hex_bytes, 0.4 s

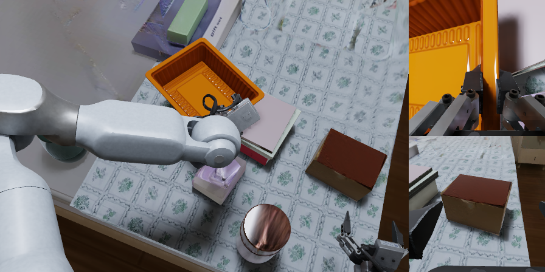R 373 802 198, 22 26 94, 97 0 -23, 98. L 71 832 473, 18 77 61, 58 42 -70, 12. Camera 1010, 0 89 45, 100 0 0

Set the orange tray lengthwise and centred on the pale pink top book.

8008008008008008000009D095C8788A3769700FFF
